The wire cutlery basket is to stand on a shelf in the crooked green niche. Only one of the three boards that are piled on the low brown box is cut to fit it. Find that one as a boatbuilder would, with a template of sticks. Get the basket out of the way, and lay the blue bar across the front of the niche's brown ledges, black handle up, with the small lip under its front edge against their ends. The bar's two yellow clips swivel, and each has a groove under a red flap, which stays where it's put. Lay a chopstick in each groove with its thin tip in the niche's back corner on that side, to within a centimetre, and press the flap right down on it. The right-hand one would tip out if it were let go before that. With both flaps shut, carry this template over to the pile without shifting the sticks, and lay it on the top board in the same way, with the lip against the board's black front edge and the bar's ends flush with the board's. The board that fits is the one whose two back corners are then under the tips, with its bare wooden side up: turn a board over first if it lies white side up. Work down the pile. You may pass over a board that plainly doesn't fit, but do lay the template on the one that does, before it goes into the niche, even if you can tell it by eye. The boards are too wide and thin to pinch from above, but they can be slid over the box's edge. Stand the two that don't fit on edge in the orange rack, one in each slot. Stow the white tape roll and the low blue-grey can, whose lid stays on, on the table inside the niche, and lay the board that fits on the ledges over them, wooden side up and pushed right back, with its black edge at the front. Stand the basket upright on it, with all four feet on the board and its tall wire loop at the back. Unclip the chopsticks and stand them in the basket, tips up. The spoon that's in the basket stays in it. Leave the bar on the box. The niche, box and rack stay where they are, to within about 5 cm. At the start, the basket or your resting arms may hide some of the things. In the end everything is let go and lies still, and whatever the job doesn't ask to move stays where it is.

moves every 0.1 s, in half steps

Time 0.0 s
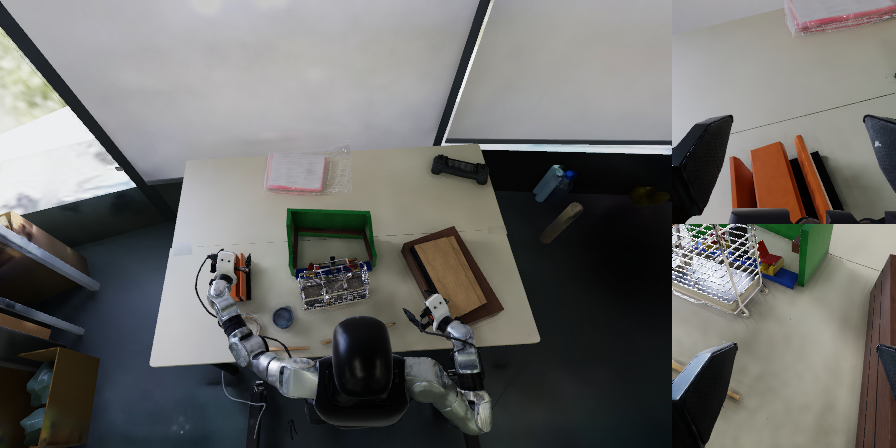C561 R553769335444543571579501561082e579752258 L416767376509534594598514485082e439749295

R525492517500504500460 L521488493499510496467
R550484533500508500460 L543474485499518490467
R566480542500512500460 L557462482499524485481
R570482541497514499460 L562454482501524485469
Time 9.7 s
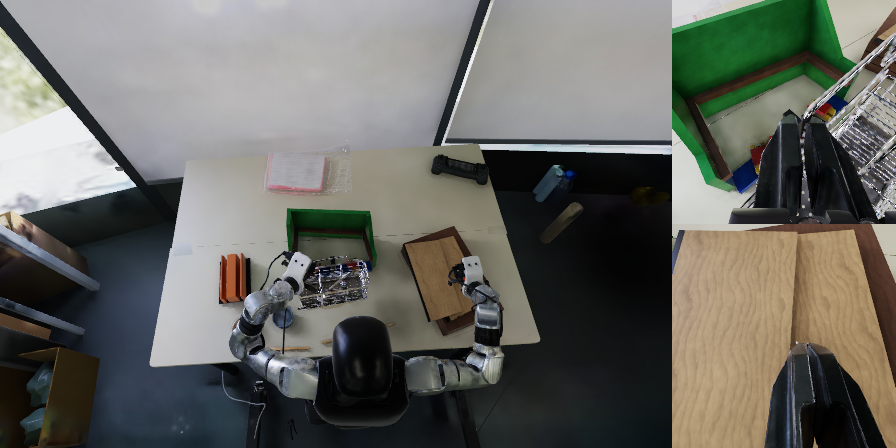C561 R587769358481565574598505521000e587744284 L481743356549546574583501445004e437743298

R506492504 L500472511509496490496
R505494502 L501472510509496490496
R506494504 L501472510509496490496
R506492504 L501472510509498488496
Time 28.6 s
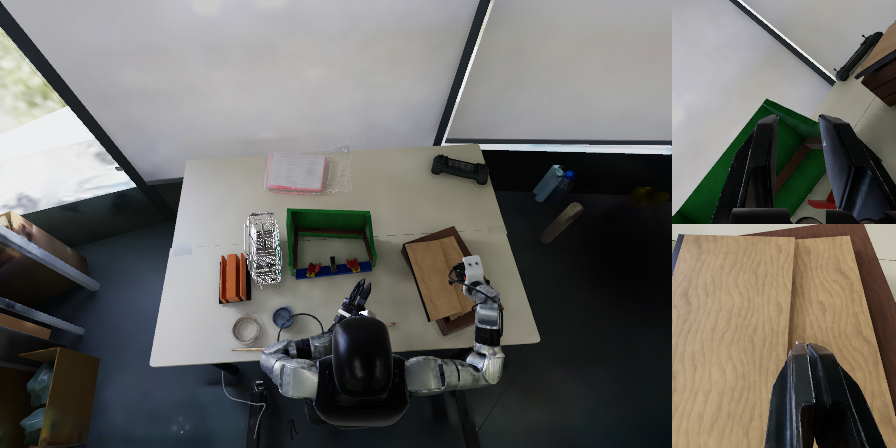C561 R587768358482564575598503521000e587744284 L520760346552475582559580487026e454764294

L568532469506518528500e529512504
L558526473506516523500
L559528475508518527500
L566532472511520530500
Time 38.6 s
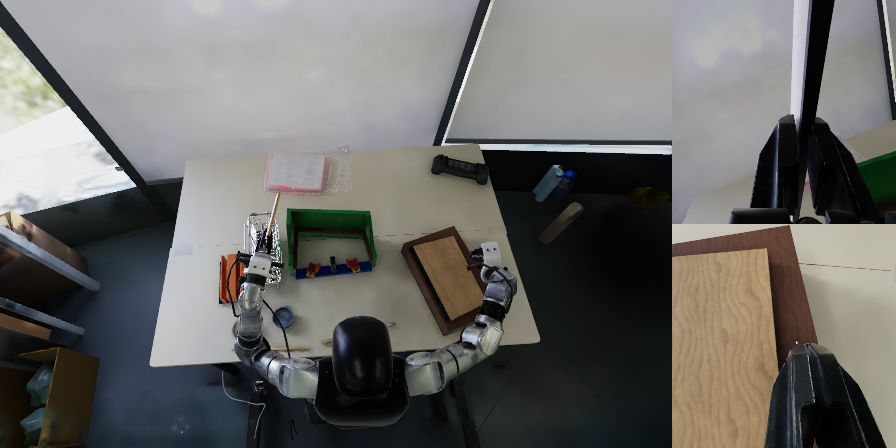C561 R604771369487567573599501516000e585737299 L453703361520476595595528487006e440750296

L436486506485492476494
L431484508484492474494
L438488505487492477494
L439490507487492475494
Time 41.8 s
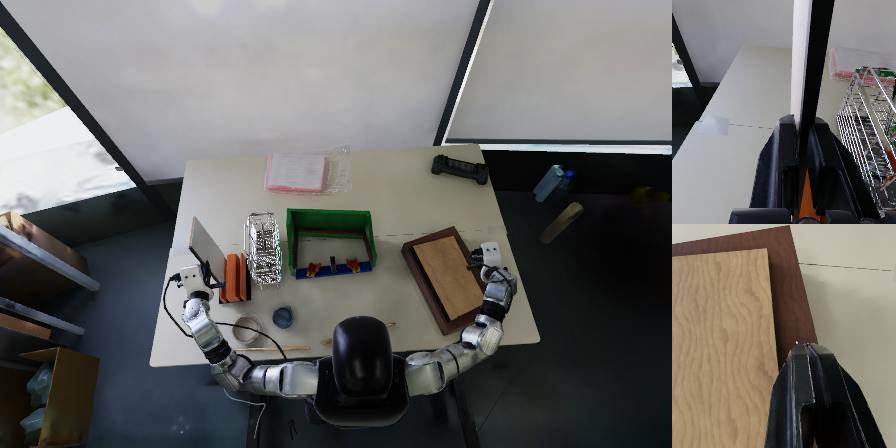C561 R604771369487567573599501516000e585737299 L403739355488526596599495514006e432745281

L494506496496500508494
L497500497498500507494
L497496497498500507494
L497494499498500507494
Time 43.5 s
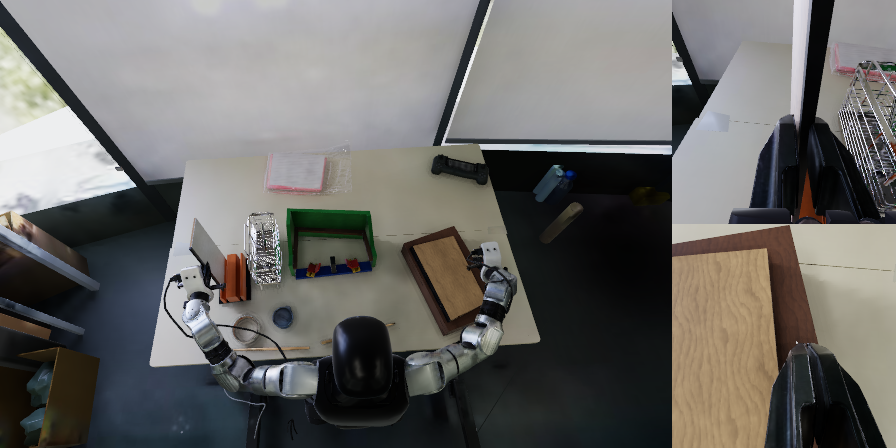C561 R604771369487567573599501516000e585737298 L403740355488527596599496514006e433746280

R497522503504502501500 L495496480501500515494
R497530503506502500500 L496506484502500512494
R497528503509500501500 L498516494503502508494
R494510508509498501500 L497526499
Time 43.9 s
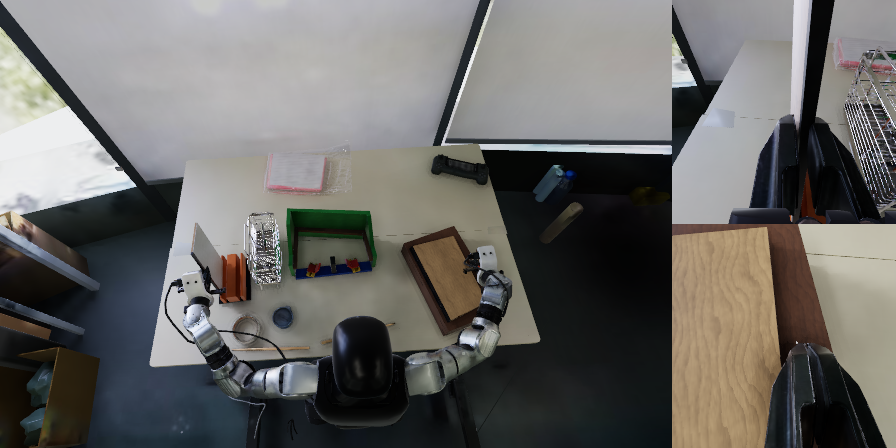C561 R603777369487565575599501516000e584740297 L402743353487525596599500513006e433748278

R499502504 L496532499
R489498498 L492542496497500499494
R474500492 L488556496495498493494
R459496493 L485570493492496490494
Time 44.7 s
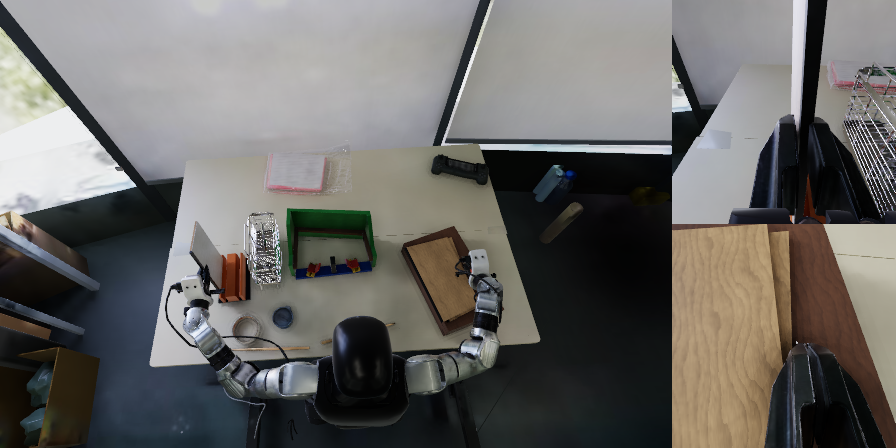C561 R597777367490564576599498515000e585744292 L401743354490512599600500510006e435752278

R468500494 L491574486475492490494
R477502495 L491574486475492490494
R477504495498500507500 L493572486475492490494
R478506493498500507500 L491574486475492490494
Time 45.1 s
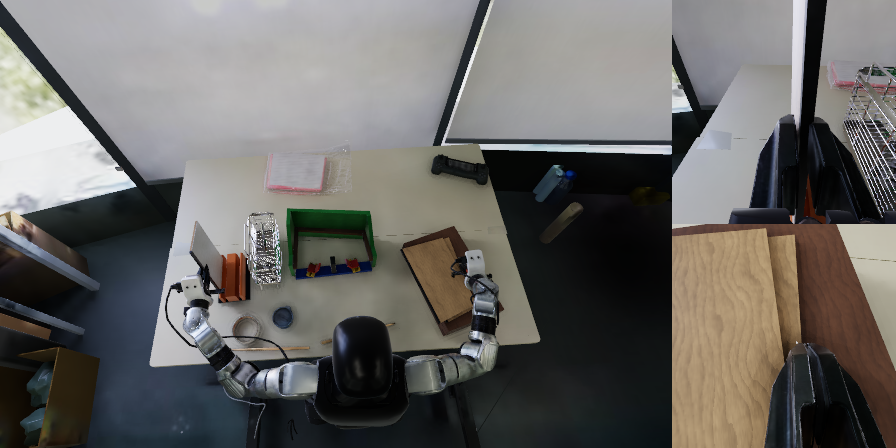C561 R594776367490564576599499515000e585745290 L401743355490512599600500510006e435751278

R478506491 L491574486475492490494
R478506491 L491574486475494490494
R478506491 L493574486475494490494
R483506493 L491572486475492490494
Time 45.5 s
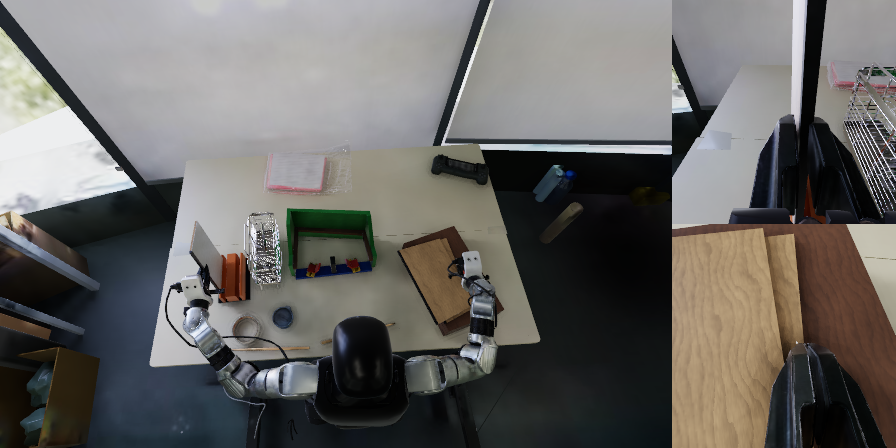C561 R592776366490564576599498514000e585746289 L401743355490512599600500510006e435752278

R487506494 L493572486475492490494
R490506497 L493574486475492490494
R492506496 L493574486475492490494
R492506496 L490572484474494488494
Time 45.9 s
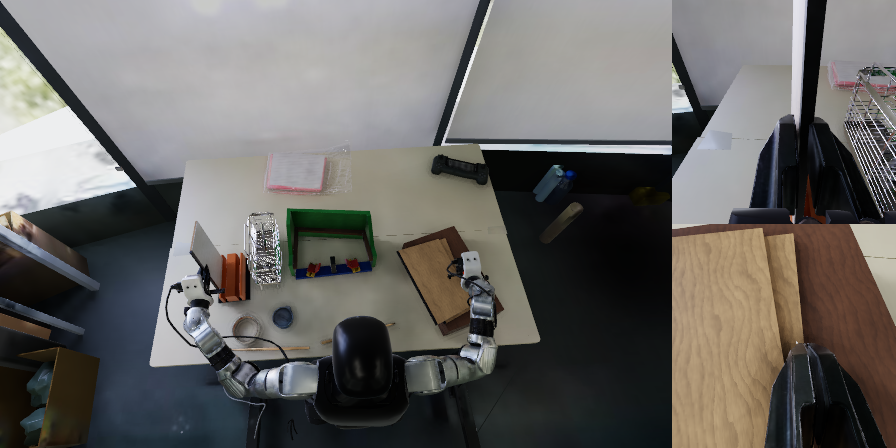C561 R591776366490564576599499514000e585746289 L401743355490512599599500510006e435752278

R492506496 L490572484474494488494
R492506496 L492574484474494488494
R492506496 L493572486475492490494
R492506496 L493572486475492490494
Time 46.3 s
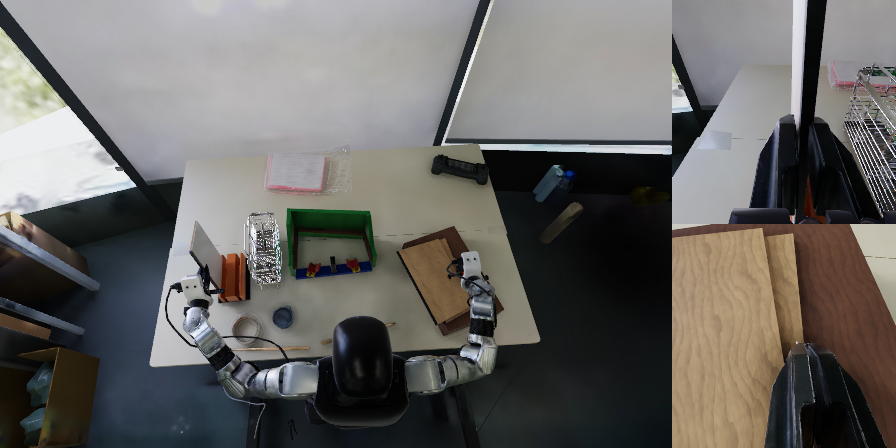C561 R591776366489564576599499514000e585746289 L401743355490512599600500510006e435752278

R492506496 L493572486475494490494
R495506498 L492572484475494490494
R495506498 L492574484475494490494
R495504498 L492572484475494490494
R495504498 L492572484475494490494
R495504498 L493574486475494490494
R497504497 L493572486475494490494
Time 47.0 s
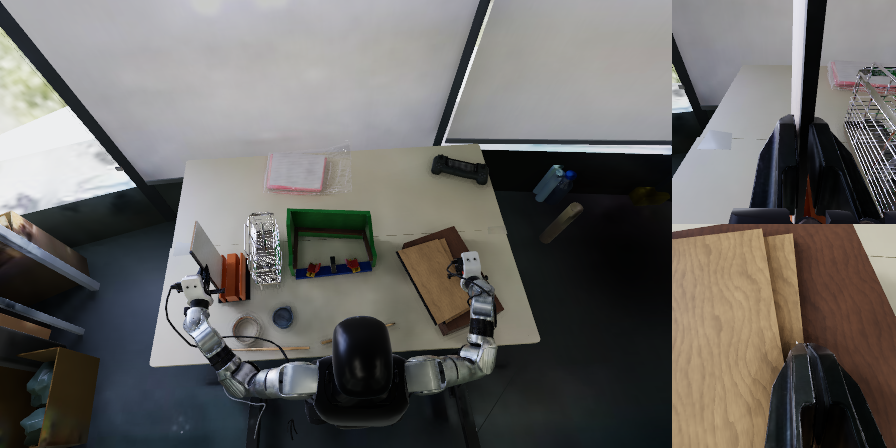C561 R591776365489564576599500515000e585747289 L401743355490512599600500510006e435752278

R497504497 L492574484475494490494
R497504499 L492572484475494490494
R497504499 L493572486475494490494
R497504499 L491574486474492488494
R497504499 L490574484474492488494
R500500500 L500500500500500500494
hold
L499508498
L501514497
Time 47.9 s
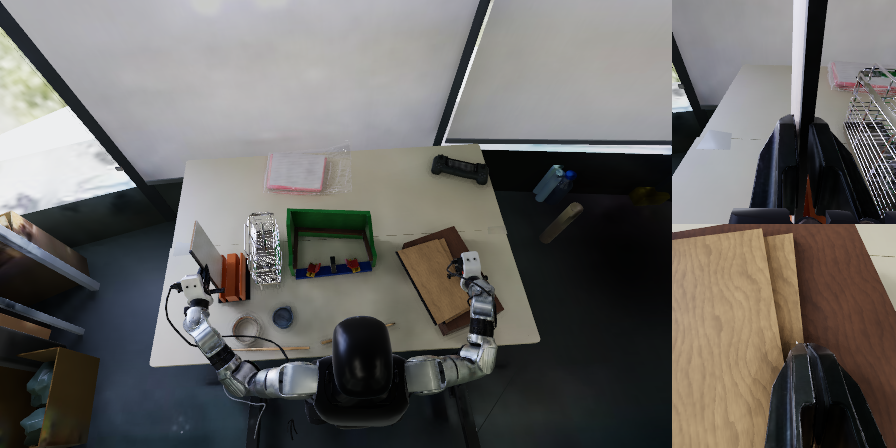C561 R591776365488564576599501515000e585746289 L401743355490512599599499510006e436752279

L501514497
R498472505500494500500 L503508497
R495442510502488499500 L508502497
R500448511504492499500 L513502500496498499494
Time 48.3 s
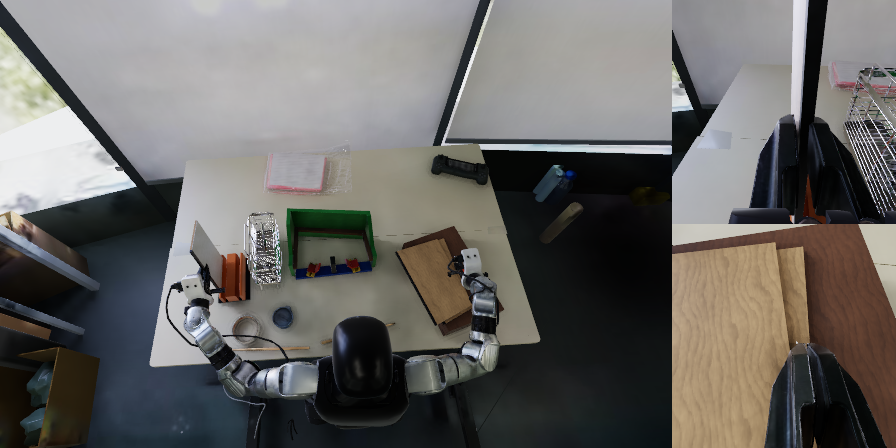C561 R589771366483564575598502520000e586744290 L402743355489512599599499511006e436752279

R505472509 L517504500496496499494
R506492504 L515506501
R508490506 L510506499
R508488506 L504518499
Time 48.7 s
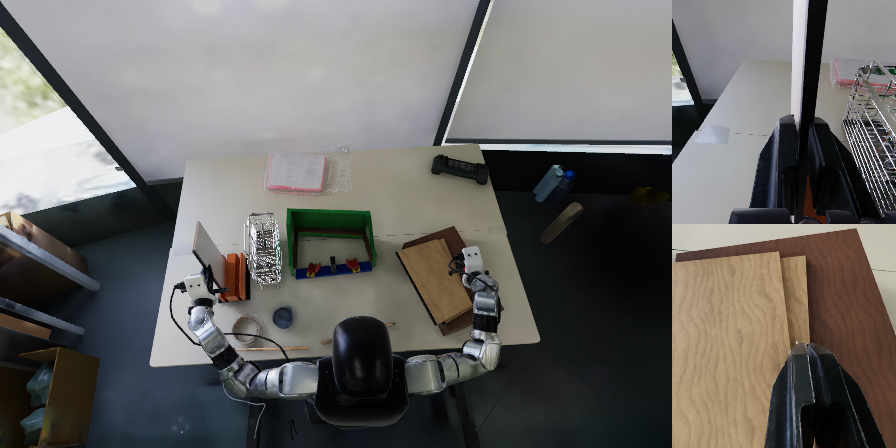C561 R589770366482565574598503521000e586743291 L403744355487514598599498513006e437753278

R508488506505502496500 L504522499
R508488506505502496500 L502530499
R508488506505502496500 L499532498499502503494
R508488506505502496500 L497532497500502500494
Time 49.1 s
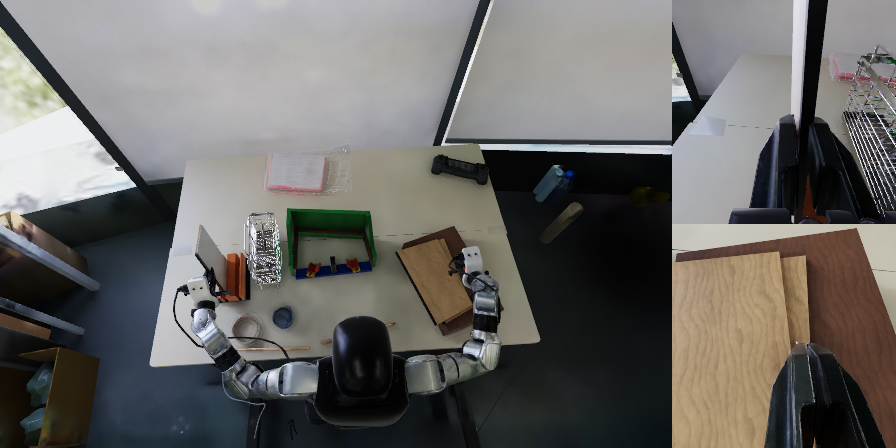C561 R589770366482565574598503521000e586743291 L403750355488514598599497513006e438755278

R508488506505502496500 L495528498499500498494
R506488506 L495524498
R506492504 L497514499
R503494503 L497514499498502501494
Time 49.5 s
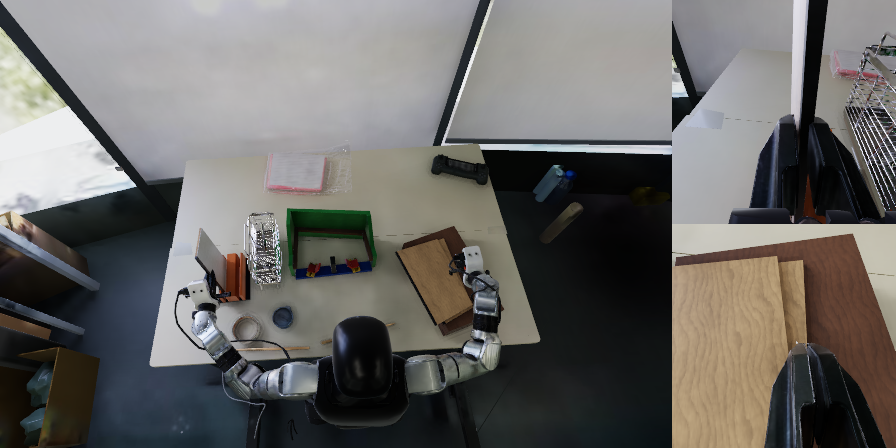C561 R589770366483564575598502521000e586742291 L402753355488514598599494513006e439756278

R503496503 L497516499
R503496503 L497516499500500500494
R503496503 L497516499
R503496501 L497520499497500499494
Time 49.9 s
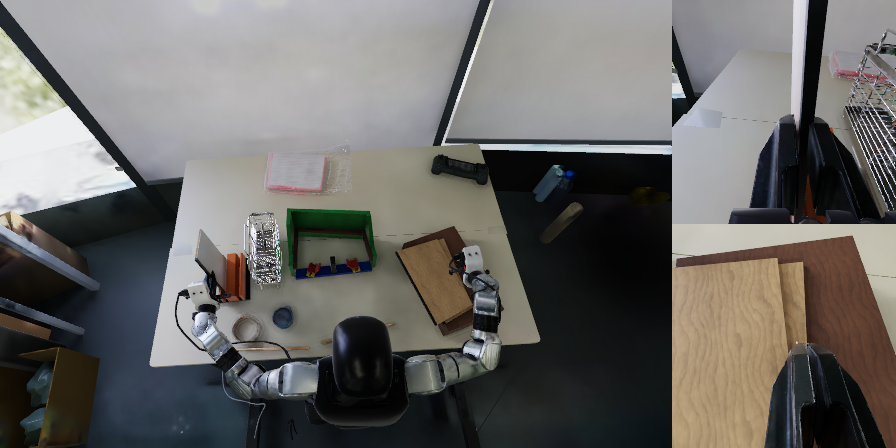C561 R589769366482564575598502521000e586742291 L402755355489512599599494512006e439757278

R503496501 L497520499
R504496501 L499518498
R504498501 L499518498
R504498501 L499518498493500498494
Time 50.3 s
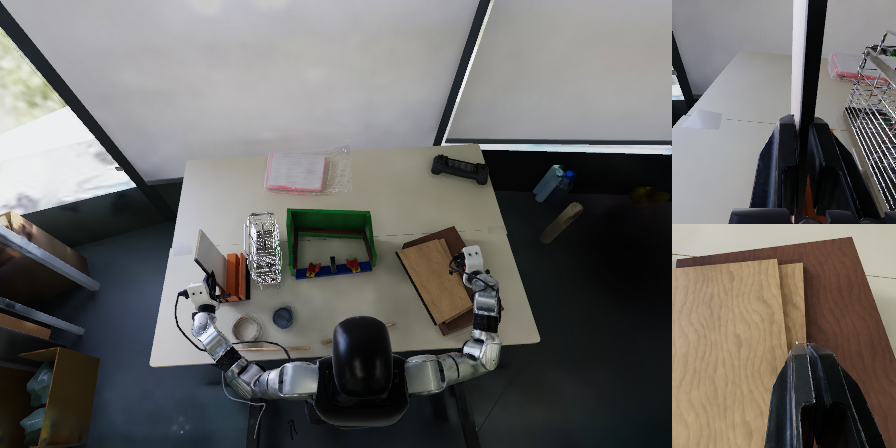C561 R589769366483563575598502521000e586742291 L402755355489511599599493511006e439757278

R504498501 L501518497493500498494
R504498501 L501518496493500498494
R504498501 L501518496494500500494
R504498501 L501518496494500500494
R504498501 L501518496494498500494
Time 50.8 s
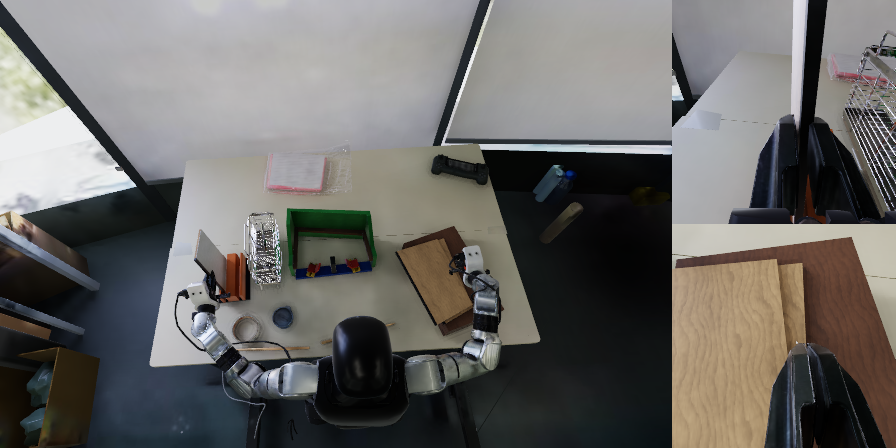C561 R589769366483563575598502521000e586742291 L402755355490511599599493511006e439757278

L501518496493498498494
L501518496493498498494
L501518496493500498494
L501518496493500498494
L501518496493500498494
L501518496493500498524
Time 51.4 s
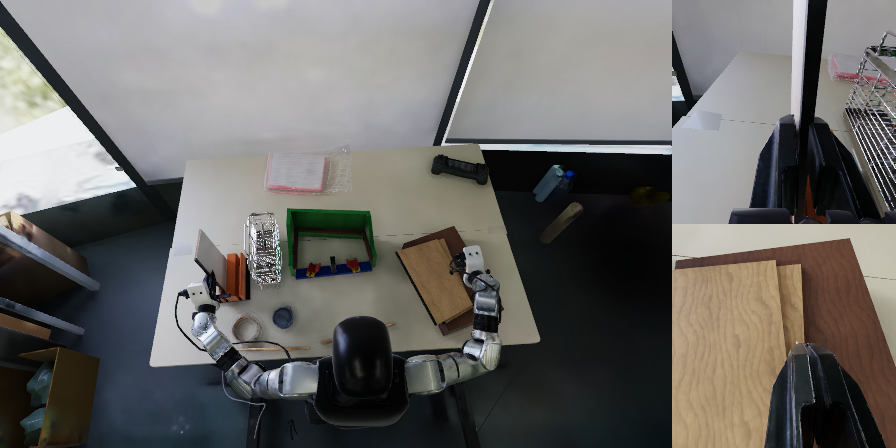C561 R589769367483563576598502521000e586742291 L402755355489511599599493512009e440757278

L501518496493500498524
L501512497494500500517
hold
hold
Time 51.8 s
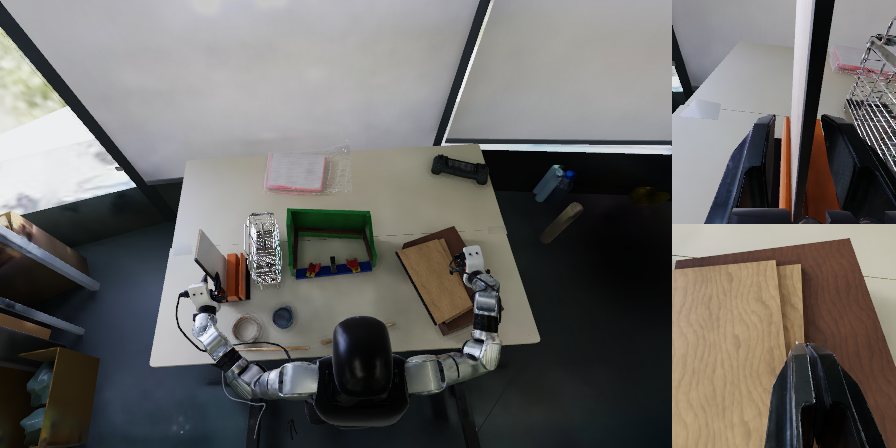C561 R589769367483563576598502521000e586742291 L402758354489514598599492512029e440757278

hold
hold
L504494471
L506492440
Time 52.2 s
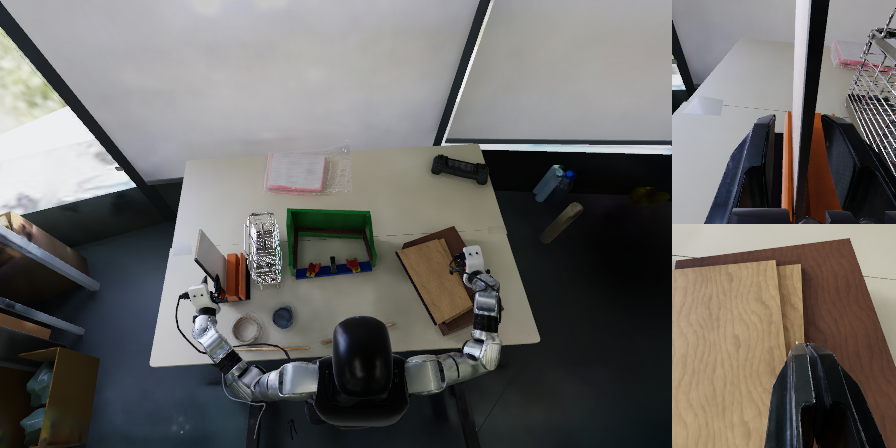C561 R589769367483563576598502521000e586742291 L402758351488516598599494513029e440758275

L507484442
L531474455510502503500
L550476461512504504500
L569476480513506508500
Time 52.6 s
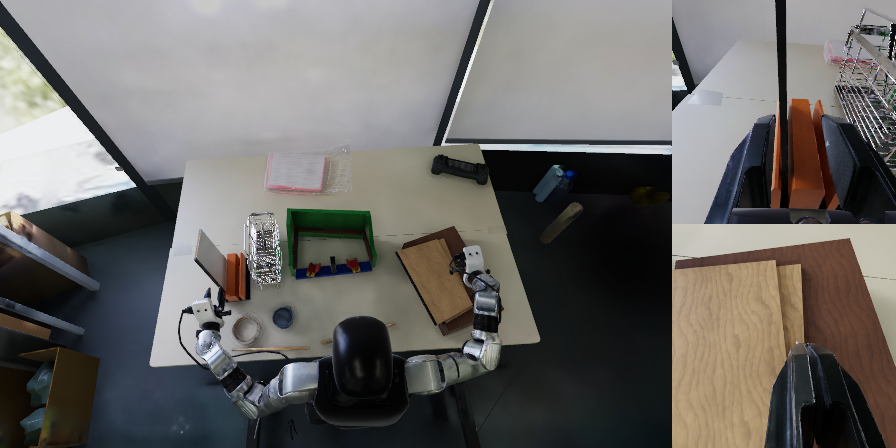C561 R589769367483563576598502521000e586742291 L408756342490513599599495511029e444760266

L577474500515508512500
L583478513513508512500
L561488510508506510500
L560488508508504510500
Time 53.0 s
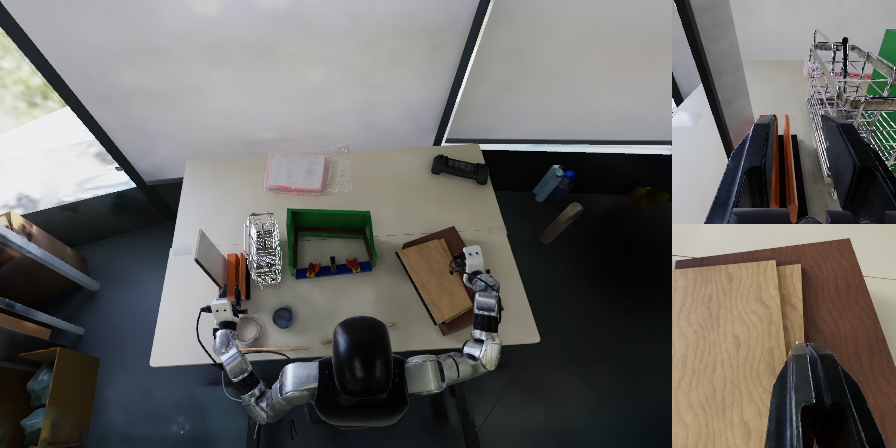C561 R589769367483563576598502521000e586742291 L420753344493505600600501507029e450764263

L567492510510504509500
L581490512510506511500
L558492509508506510500
L561492510508506510500
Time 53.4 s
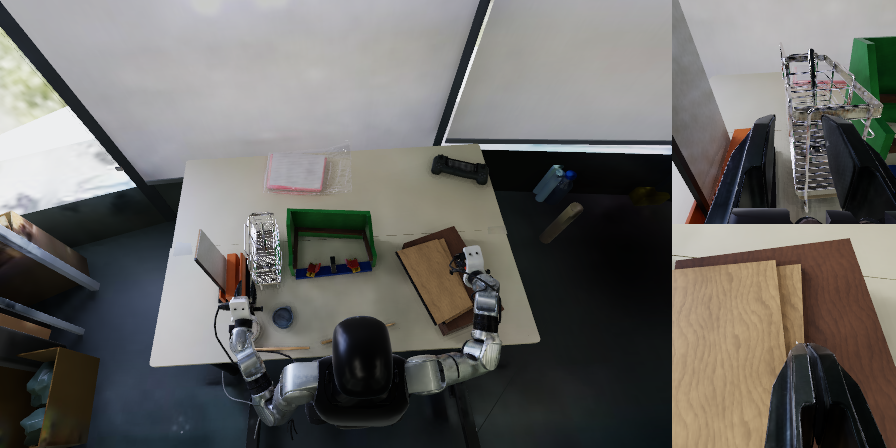C561 R589769367483563576598502521000e586742291 L432751346496500600600506504029e455767262

L570492511510506509500
L583492513510508511500
L563494509508506510500
L563494509508506510500
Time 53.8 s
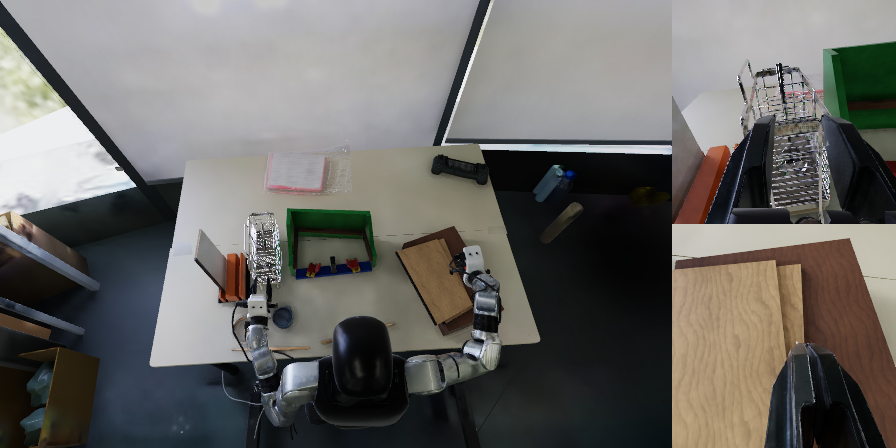C561 R589769367483563576598502521000e586742291 L443750348500494600599512501029e459769262

L572492510510506509500
L585490512510508511500
L565494509507506508500
L565494509507506508500
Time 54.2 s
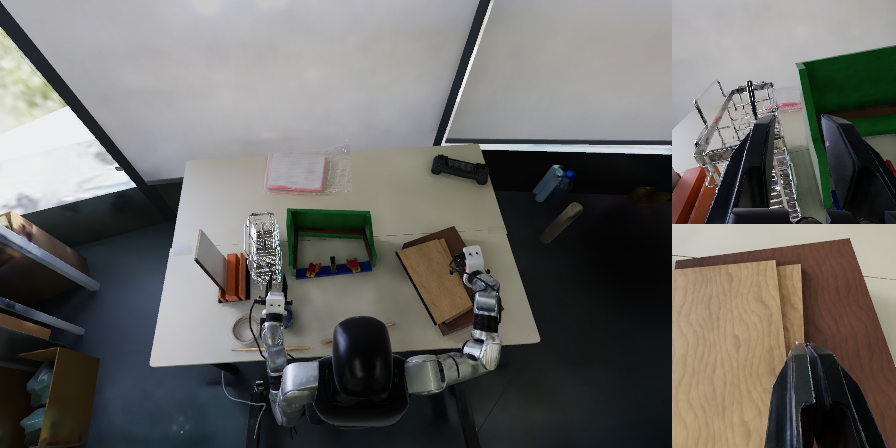C561 R589769367483563576598502521000e586742291 L455748350503489599598519499029e463770262

L574494510510506509500
L587492511512508510500
L567492508509508507500
L568494505510510509500
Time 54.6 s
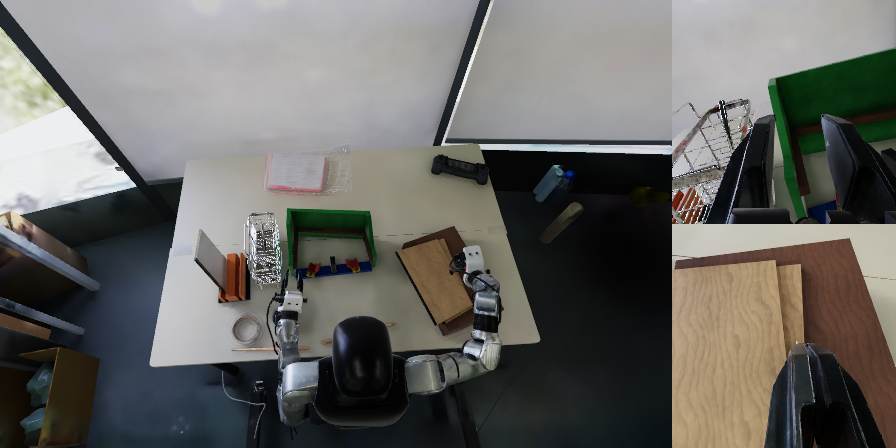C561 R589769367483563576598502521000e586742291 L466747351507484599597526497029e465770263

L575500503511510513500
L580500503512512515500
L583506500512514517500
L587510499514514521500
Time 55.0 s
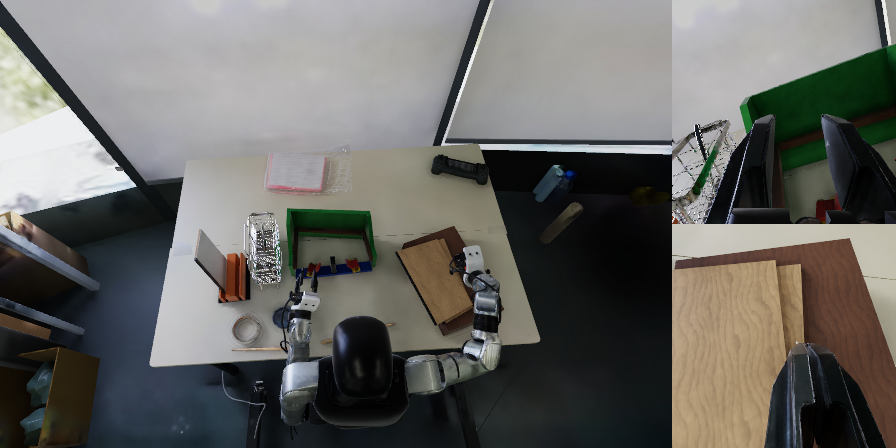C561 R589769367483563576598502521000e586742291 L478748352515479597593536493029e466771264

L573510497511514517500
L576514492512516521500
L579518489513518525500
L566516489511516519500
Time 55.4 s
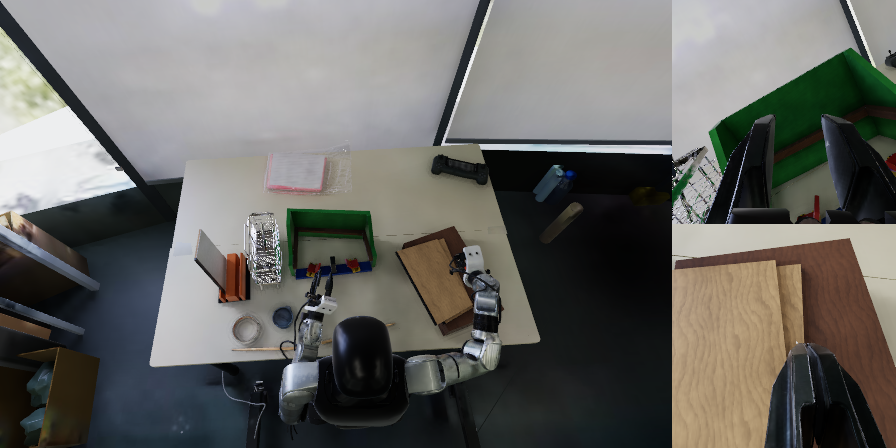C561 R589769367483563576598502521000e586742291 L490751351527476593586550488029e465771264

L567518487512516521500
L572524483513518525500
L561518487511516519500
L562520484512516521500
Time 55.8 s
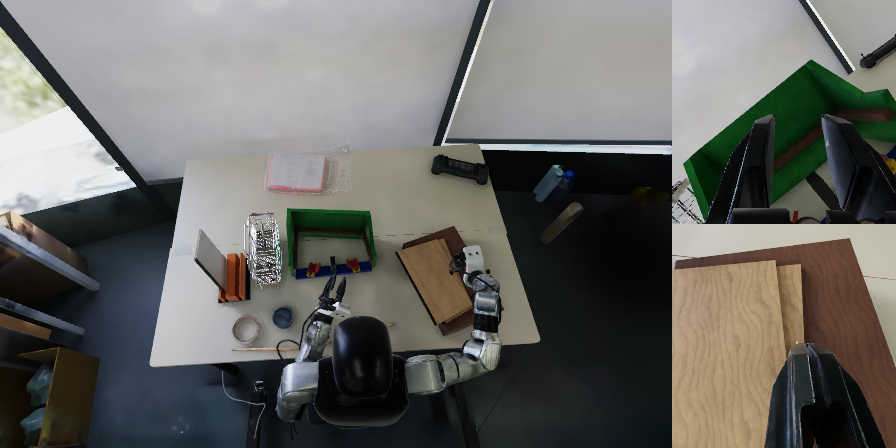C561 R589769367483563576598502521000e586742291 L500754349538475589576563486029e464771266

L570524481513518525500
L560520485509516520500
L564522483510516522500
L572526481512518528500
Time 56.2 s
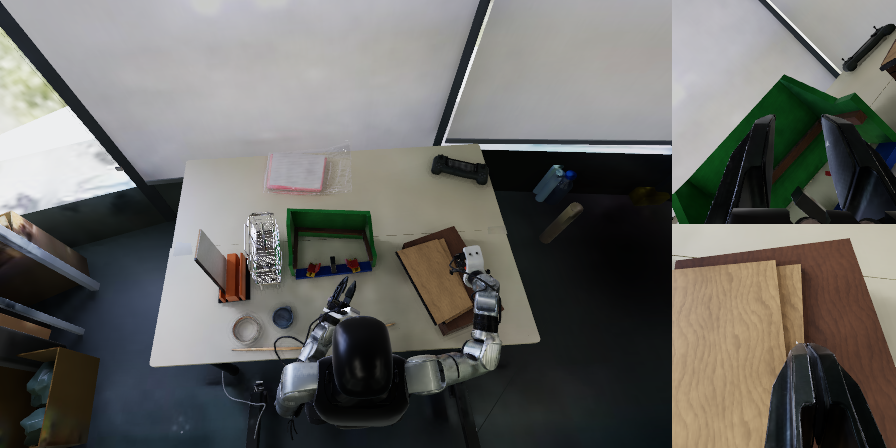C561 R589769367483563576598502521000e586742291 L509759347549476584564575484029e463771269

L560522483510516522500
L562522482510516522500
L569526480511518526500
L560520483509516520500
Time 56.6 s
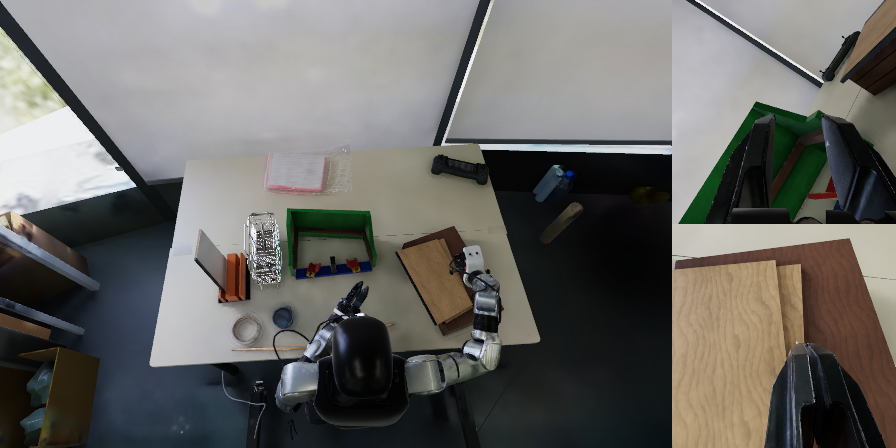C561 R589769367483563576598502521000e586742291 L519763345561480577549586484029e464771272

L562522482509516520500
L572524481513518525500
L560518483509514520500
L561522480510514522500
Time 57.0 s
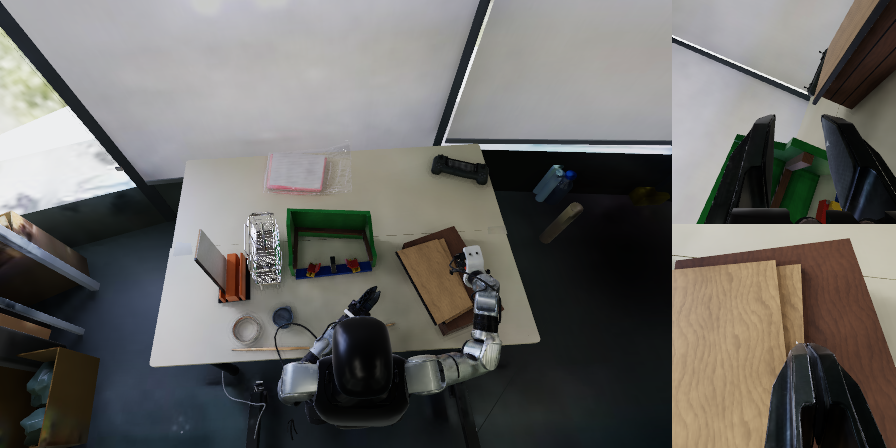C561 R589769367483563576598502521000e586742291 L528767342569484570535593487029e465772276

L569526480511518526500
L560520483509516520500
L556522480507514521500
L555520482507514521500
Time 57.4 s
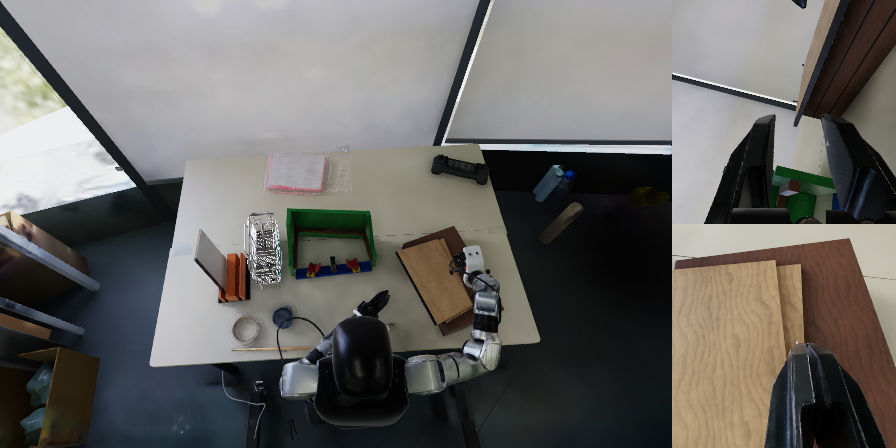C561 R589769367483563576598502521000e586742291 L537772340577491564520598490029e467772280

L560518483509516520500
L543510485507510513500
L537508485506508511500
L536506487505508509500
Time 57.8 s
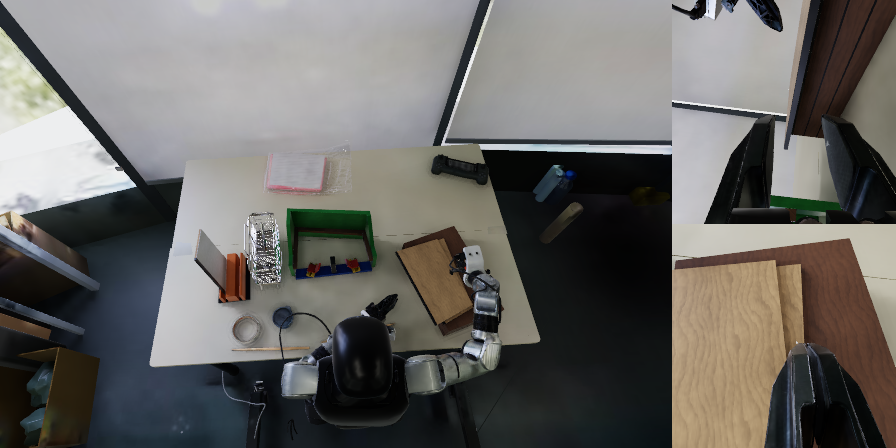C561 R589769367483563576598502521000e586742291 L543775339581497559509599493029e470772283

L536506487505510509500
L532502489503508508500
L530500489504508505500
L528498490504508505500
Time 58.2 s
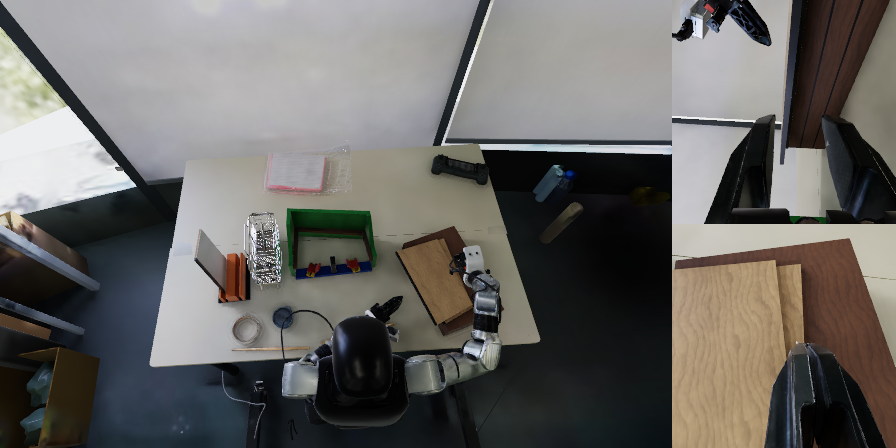C561 R589769367483563576598502521000e586742291 L546777338583500556503600495029e471772284

L528500490504508505500
L528498490504506505500
L524496489503506503500
L518494491
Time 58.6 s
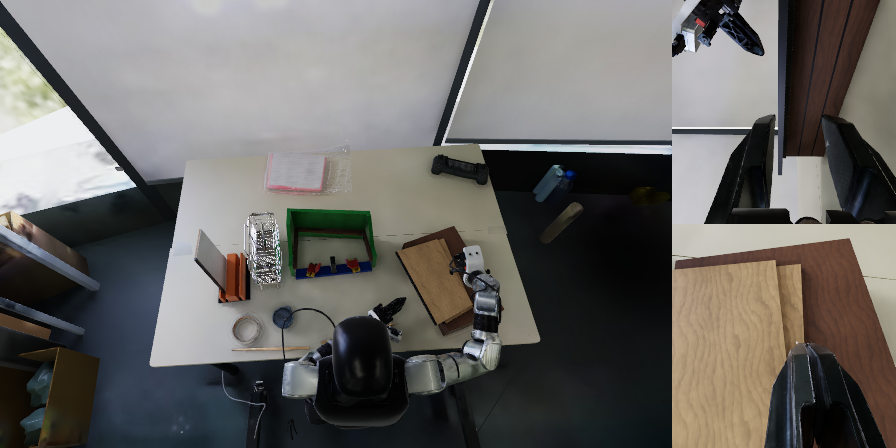C561 R589769367483563576598502521000e586742291 L549778337584503554499600497029e473771286

L514492493
L514492493
L514490493
L513490493
L513490493
L513490493
L513490493
L513490493
L513490493
